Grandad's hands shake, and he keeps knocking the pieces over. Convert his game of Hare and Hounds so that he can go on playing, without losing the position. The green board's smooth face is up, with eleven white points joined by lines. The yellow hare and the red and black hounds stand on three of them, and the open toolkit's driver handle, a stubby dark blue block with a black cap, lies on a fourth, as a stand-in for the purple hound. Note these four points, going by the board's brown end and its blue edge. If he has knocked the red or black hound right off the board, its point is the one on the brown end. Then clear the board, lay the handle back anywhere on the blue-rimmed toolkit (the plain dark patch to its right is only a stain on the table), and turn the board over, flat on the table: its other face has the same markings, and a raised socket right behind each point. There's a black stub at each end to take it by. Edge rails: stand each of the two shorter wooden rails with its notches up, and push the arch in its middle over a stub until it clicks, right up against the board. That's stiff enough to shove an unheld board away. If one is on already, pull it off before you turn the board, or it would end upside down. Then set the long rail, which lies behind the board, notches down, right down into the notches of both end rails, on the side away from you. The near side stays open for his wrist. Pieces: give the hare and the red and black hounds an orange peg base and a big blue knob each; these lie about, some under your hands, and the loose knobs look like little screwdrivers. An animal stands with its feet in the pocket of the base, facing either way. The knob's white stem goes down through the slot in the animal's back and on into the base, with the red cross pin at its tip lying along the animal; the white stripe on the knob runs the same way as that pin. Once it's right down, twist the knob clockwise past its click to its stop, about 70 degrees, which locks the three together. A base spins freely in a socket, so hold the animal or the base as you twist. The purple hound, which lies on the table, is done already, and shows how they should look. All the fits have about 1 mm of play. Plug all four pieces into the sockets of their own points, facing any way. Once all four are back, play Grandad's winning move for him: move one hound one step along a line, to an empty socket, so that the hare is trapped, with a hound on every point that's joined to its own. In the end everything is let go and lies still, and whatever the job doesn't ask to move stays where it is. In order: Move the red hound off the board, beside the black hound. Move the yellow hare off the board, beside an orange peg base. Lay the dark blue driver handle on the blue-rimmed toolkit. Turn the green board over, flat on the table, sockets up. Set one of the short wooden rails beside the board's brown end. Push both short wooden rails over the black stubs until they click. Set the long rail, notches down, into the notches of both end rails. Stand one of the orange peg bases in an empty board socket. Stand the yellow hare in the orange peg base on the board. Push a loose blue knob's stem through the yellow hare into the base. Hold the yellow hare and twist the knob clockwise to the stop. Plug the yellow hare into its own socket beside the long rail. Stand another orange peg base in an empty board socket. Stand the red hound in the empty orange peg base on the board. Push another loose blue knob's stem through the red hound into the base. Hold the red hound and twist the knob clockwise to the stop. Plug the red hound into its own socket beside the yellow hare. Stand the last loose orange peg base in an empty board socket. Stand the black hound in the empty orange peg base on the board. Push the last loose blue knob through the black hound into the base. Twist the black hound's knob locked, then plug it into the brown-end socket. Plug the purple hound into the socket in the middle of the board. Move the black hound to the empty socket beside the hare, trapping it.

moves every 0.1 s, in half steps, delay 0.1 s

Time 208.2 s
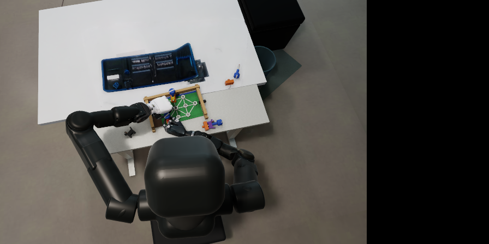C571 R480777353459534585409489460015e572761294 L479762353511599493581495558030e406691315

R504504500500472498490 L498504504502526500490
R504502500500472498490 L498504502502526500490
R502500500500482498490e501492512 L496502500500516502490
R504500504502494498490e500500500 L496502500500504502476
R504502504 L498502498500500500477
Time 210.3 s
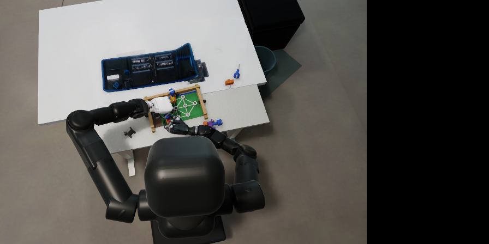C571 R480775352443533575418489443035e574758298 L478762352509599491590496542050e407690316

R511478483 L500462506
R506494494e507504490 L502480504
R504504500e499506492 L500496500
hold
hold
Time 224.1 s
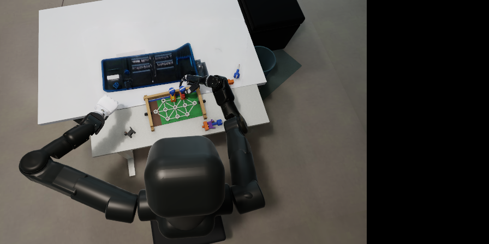C571 R499762387424548456454508588031e559733326 L411752353476596514547499588051e376690278

R504502498
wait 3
R502506500
R502512500
R500510500500500500531
R500506498500500500531
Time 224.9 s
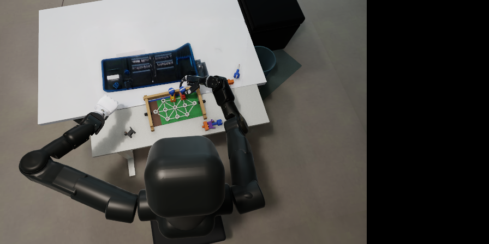C571 R500763387424548456454508588031e559733326 L411752353476596514547499588051e376690278

R500504498500500500520
R500504500500500500505
hold
hold
hold
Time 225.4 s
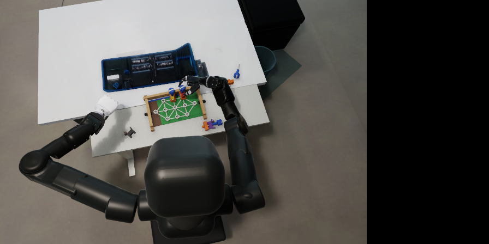C571 R500764387424548456454507588050e560733326 L411752353476596514547499588051e376690278

R504492500
R510484499
R516468507
R523460514
R517470513
R507480509
R502494502
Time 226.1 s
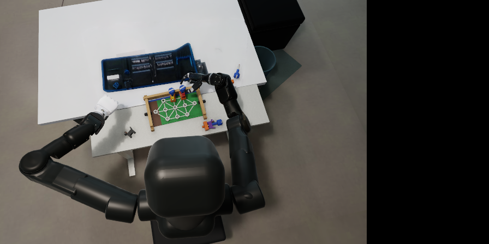C571 R503759388425549456453507588050e561731327 L411752353476596514547499588051e376690278

hold
hold
hold
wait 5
R510488505
R517476511500502498500
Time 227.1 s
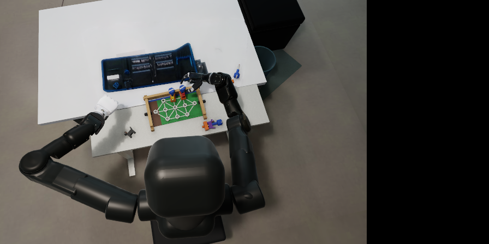C571 R503758388425548456453508588050e563730327 L411752353476596514547499588051e376690278

R543472523507506490500
R562476528511508483500
R596494535518514473491
R617510540522518465491
R629522541525520462492e577490485
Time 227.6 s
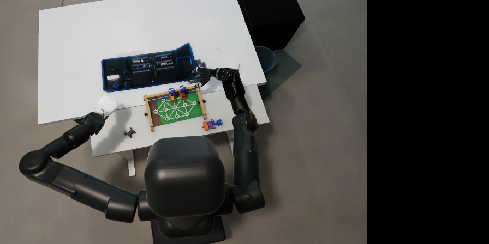C571 R517753395429561466461506592049e569726328 L411752353476596514547499588051e376690278

R634534537525522460495e574496479
R638540534525522458494
R634544533525522458500
R628552529523520459500
R626556527523520459500
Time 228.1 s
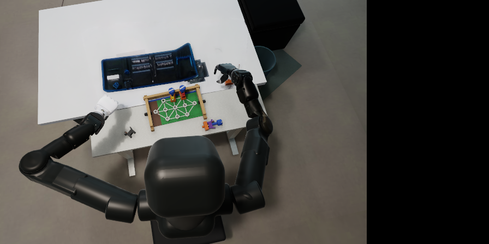C571 R548760405452587494479495598039e583726324 L411752353476596514547499588051e376690278

R613562524521520463500
R599568519518518467500
R564572508510510477500
R534572500503504486500
R508546499
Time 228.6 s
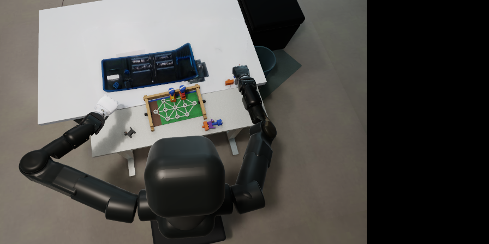C571 R572773411477596515491482598039e587730320 L411752353476596514547499588051e376690278

R494522496
R492506499
R494502500
R494502500
R494502500
R494502500
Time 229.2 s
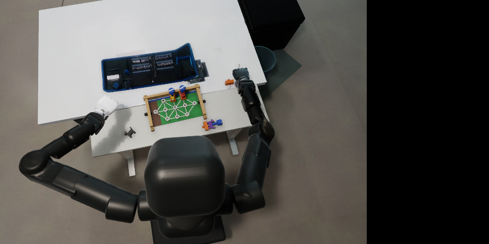C571 R573777411479597515491483598039e586731319 L411752353476596514547499588051e376690278

R496502500
hold
hold
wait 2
R498522500
R494542500500500502500
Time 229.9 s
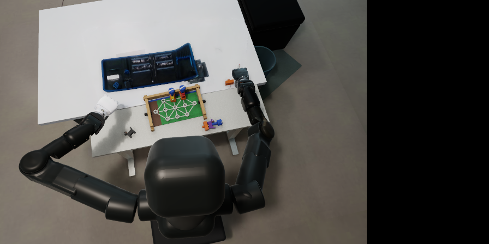C571 R572778412479596516490482598039e585732319 L411752353476596514547499588051e376690278

R494544496
R496532494
R498512500500500502491
R498500504500500500491
R500496506500502500469
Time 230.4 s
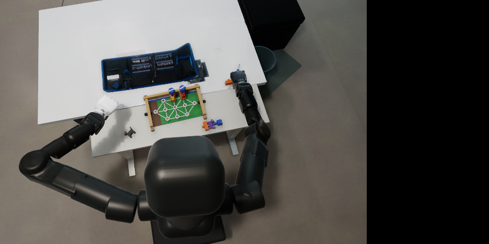C571 R572785411478596515490483598030e583734320 L411752353476596514547499588051e376690278

R500496506500502500473
R500496504500500500493
R500496504500500500493
R500496504502500500493
R502496504
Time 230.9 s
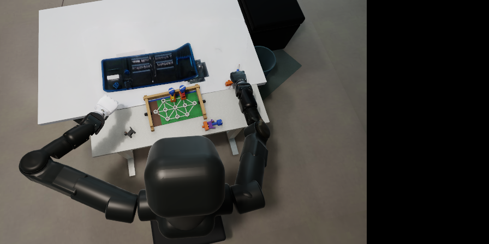C571 R572785411478597515490483598011e582734320 L411752353476596514547499588051e376690278

hold
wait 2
R502482498500502500492
R502466496
R492454477500504500492
R489450459498508500492
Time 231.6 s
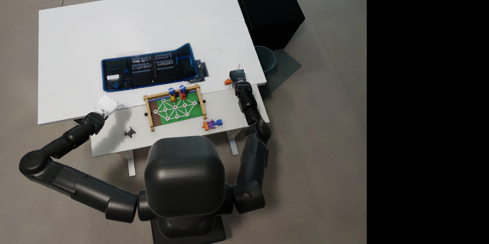C571 R570780411478596515490482598012e583734319 L411752353476596514547499588051e376690278

R465466427498512498492
R451482402500516498492
R435514391498514502492e433626421
R418552386493514512492
R432576415491506511492
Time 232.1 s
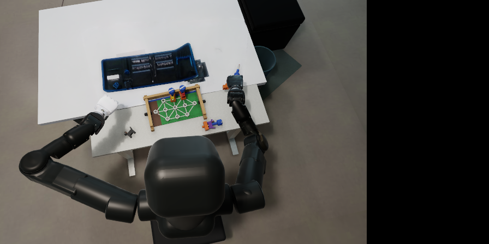C571 R561773391486597520503481598012e581748308 L411752353476596514547499588051e376690278

R457576453495504510492
R491548479498504504492e464536467
R497522490e475520482
R492508493
R498504498
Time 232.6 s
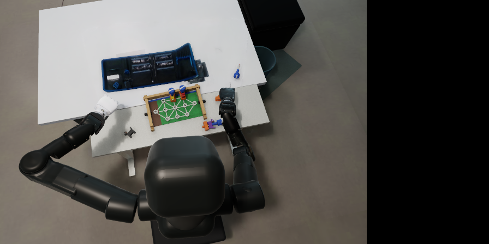C571 R555782385482597517505483598012e572759299 L411752353476596514547499588051e376690278

hold
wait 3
R498504502500504500492
R496510504498506498492
R496514506496508498492
R496512506498508500492e452510501
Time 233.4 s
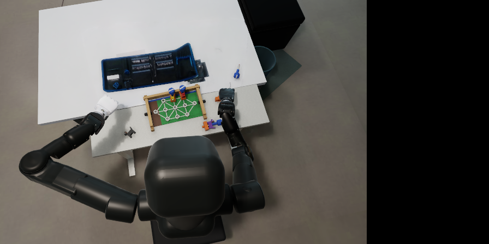C571 R556785385484597516509485598012e569759299 L411752353476596514547499588051e376690278

R496504506e456510497
R484506499
R490504497498500502534
R498502500498500500534
R500502500500500500520
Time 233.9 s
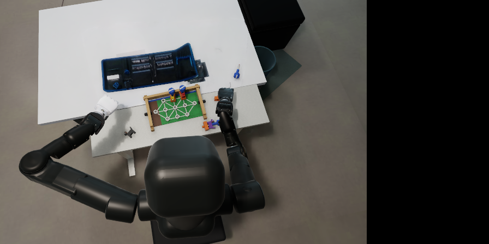C571 R555785386484597517511485598025e564760299 L411752353476596514547499588051e376690278

R500500500500500500506
hold
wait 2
R502492496
R503484492
R504466496
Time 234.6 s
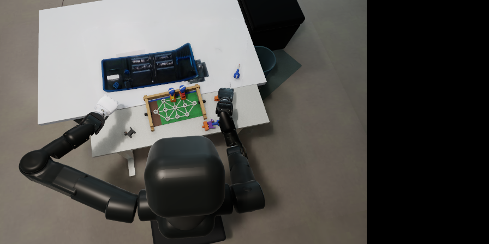C571 R554784385483597517510485598035e564760299 L411752353476596514547499588051e376690278

R508454501e477496508
R508464505e476500506
R494484504
R490498499
R496500500
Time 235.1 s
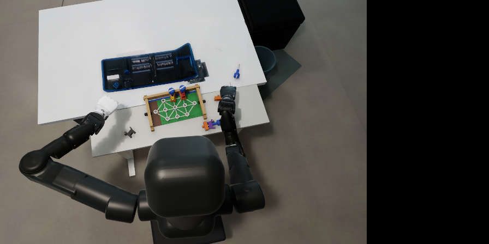C571 R556778385485597517511485598036e562760300 L411752353476596514547499588051e376690278

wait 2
R500482500500498498500
R504464500502496494500
R504456500515480485500
R504460496524466476500e520518467
R507480488526462472505e531524452
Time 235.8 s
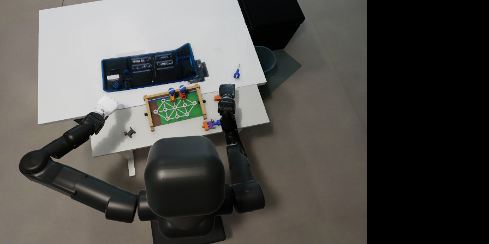C571 R554769386491597524494476597036e565760299 L411752353476596514547499588051e376690278

R507502482524464472505
R509510481522462469512
R511510481522462469511
R515514483522462469514
R515516483522462469512
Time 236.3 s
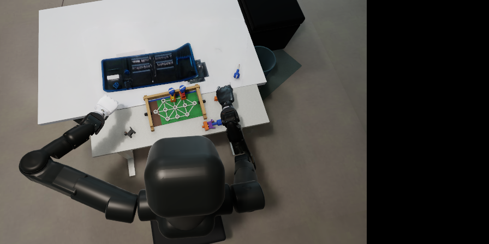C571 R553768384501590543459461583047e575763289 L411752353476596514547499588052e376690278

R515518483522462467514
R515518485522462467511
R515520485520462467511
R517520487520464467509e579462487
R517518489522464467506e575456495
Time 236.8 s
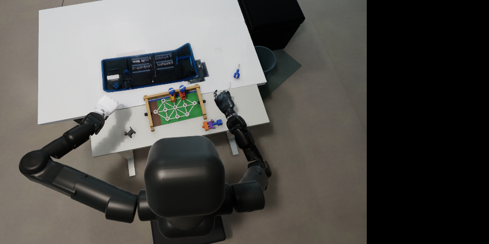C571 R552769381503577563424461552064e591760282 L411752353476596514547499588052e376690278

R521514493524464466500
R518512497524464468500
R512514499524462470500
R510516503524462470500
R512516507526462470500
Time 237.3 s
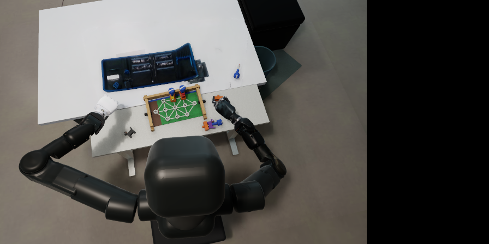C571 R552773379497561579403477513065e602752283 L411752353476596514547499588052e376690278

R509528515522470475500
R506540524515478483500
R501526518509490493500
R495506510
R494496502
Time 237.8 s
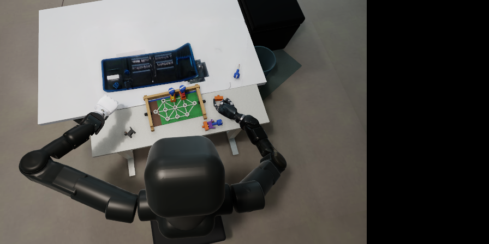C571 R554780382490552585401493492065e602749289 L411752353476596514547499588052e376690278

hold
hold
hold
hold
hold
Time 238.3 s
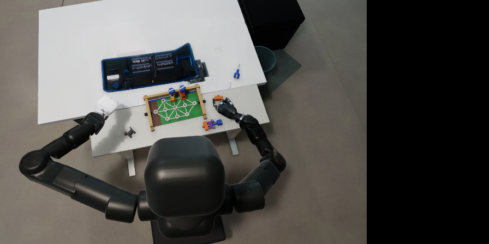C571 R553780382489551585401493492065e601750289 L411752353476596514547499588052e376690278

R499516510
R499534518
R495532518
R493520514
R495508508500500500489
R498504502498500500489
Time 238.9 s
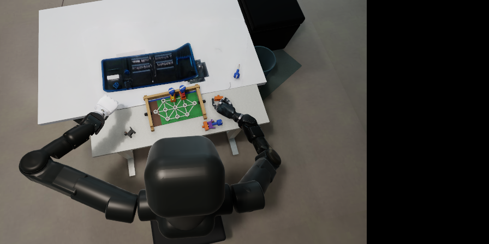C571 R553785384489551585401493491065e597751292 L411752353476596514547499588052e376690278

R496502500498500500460
R498502500498500500460
R498502498498500500460
R498502498498500500460
R500502500500500500460
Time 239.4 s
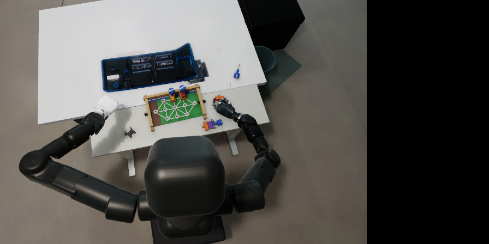C571 R552785384488551585401493491045e597751292 L411752353476596514547499588052e376690278

R502504500
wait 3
R500484498498502500490
R498466498494504502490
R473452486482506505490
R456450477469510508490
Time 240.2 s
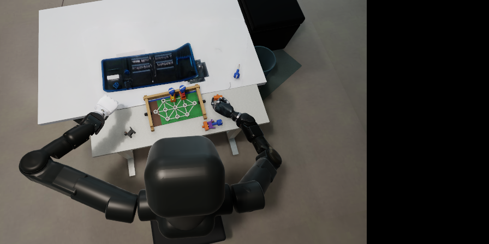C571 R549782384490555583401492493045e598750292 L411752353476596514547499588052e376690278

R424452463461508511490
R411458460455510515490
R405462459453512515490e483488537
R398462463455510517490e472486550
R402464467457508513490
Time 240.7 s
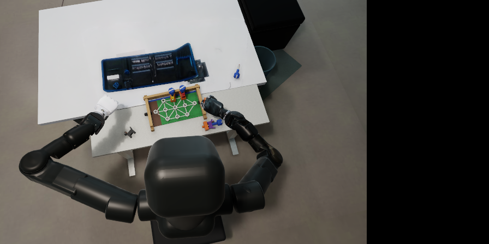C571 R533775375491584554403481514045e597749295 L411752353476596514547499588052e376690278

R402466469455510513490
R396468467455512517490e436494558
R394468467457512519490e436486560
R402474469455512515490
R402478469453512515490
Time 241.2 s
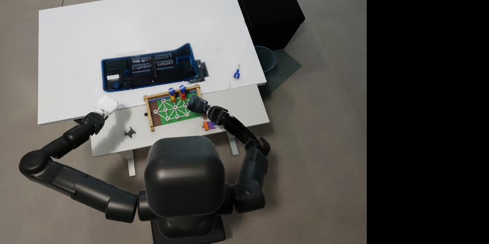C571 R511771366485598515409480536045e584748307 L411752353476596514547499588052e376690278

R396482467453514517490
R396484465451514517490
R396492463451514517490e418492528
R398498463451514517490e424488525
R426518473463510511490
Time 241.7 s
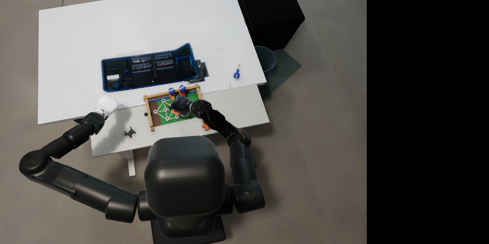C571 R487770357469591471418491557045e564748314 L411752353476596514547499588052e376690278

R447534480475506508490
R473526488486504505490
R488512493494502504490
R496502498
hold
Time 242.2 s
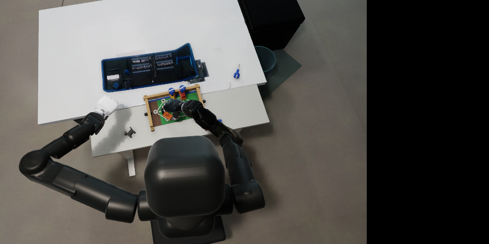C571 R480774354466586463420494559045e556749314 L411752353476596514547499588052e376690278

hold
hold
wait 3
R496500494500500498490
R493500489498500496490
R493512489
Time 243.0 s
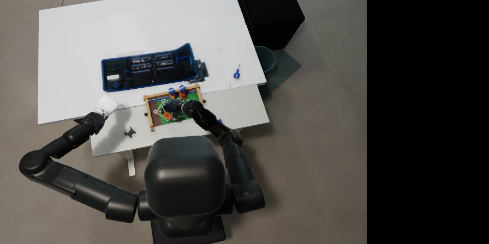C571 R480774354465586462421494561045e556749314 L411752353476596514547499588052e376690278

R496522494
R500518498e508498501
R502510498e508496505
R504502500
R506500504
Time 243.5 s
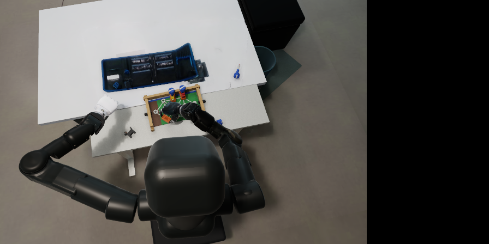C571 R478778352467586460420496560045e556749313 L411752353476596514547499588052e376690278

R502498504
R502498502
hold
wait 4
R501500508
R501498514
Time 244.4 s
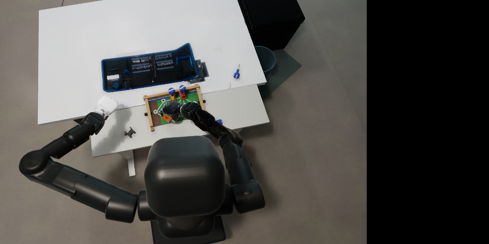C571 R479778352467586461420496560045e556749314 L411752353476596514547499588052e376690278

R499504510
R498508502
R498506496
R498504496
R496502496
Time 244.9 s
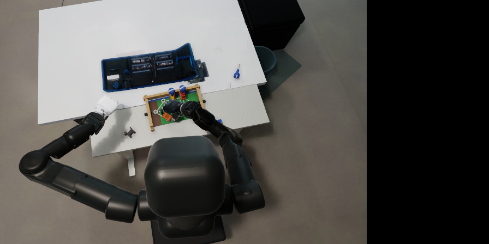C571 R479778354466586461420496560045e556748314 L411752353476596514547499588052e376690278

R498502496
R498502496
R498502498
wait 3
R502492498
R504484496
R504486498
R504494500
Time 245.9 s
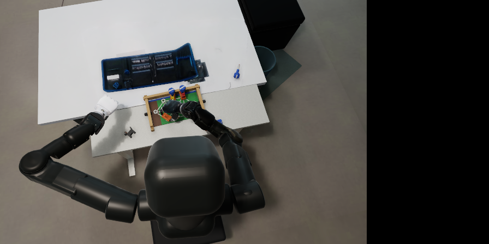C571 R479777354467586462420495559045e556749314 L411752353476596514547499588052e376690278

R502506500
R498514496
R498510496
R500506498
hold
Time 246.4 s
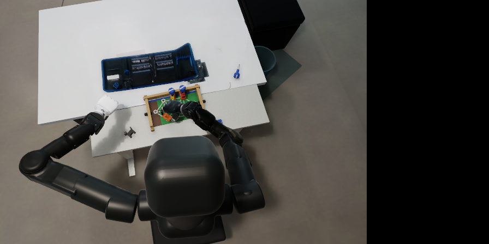C571 R479777354466586461420496560045e556749314 L411752353476596514547499588052e376690278

hold
R500500500
R502500498
R500502496
R498506494
R498508498
R498508500
R500512500
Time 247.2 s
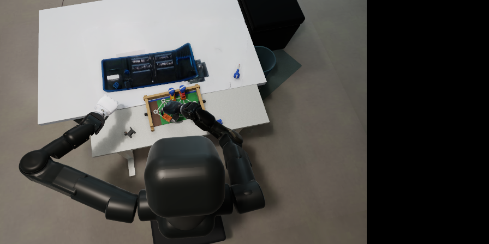C571 R479779353466586461420496560045e556749314 L411752353476596514547499588052e376690278

R502518498
R500514498
R500508496
hold
hold
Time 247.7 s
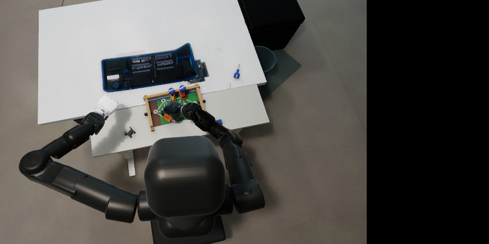C571 R479781354466586462421496561045e556750313 L411752353476596514547499588052e376690278

hold
R500506498
R500510498
R498508498500500500528
R498506498500500500528
R500502498500500500519
R500500500500500500506
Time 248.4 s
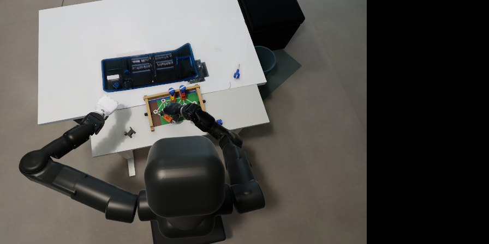C571 R479782353466586462420495560061e556750312 L411752353476596514547499588052e376690278

hold
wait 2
R506490502
R510480503
R510464507
R511454513
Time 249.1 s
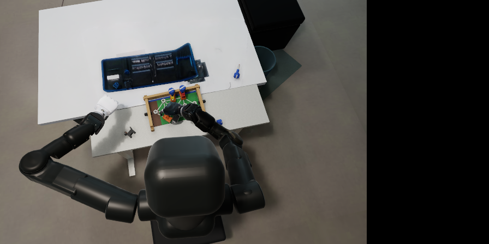C571 R479781353467586461420496559063e557750313 L411752353476596514547499588052e376690278

R507464513
R503484508
R502496502
hold
hold
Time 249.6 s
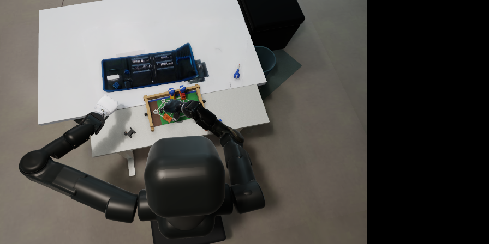C571 R480776354466586462420495560063e558748315 L411752353476596514547499588052e376690278

hold
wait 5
R510490505500502502500
R520480507502506504500
R543480519505516508500
R560488526507522513500
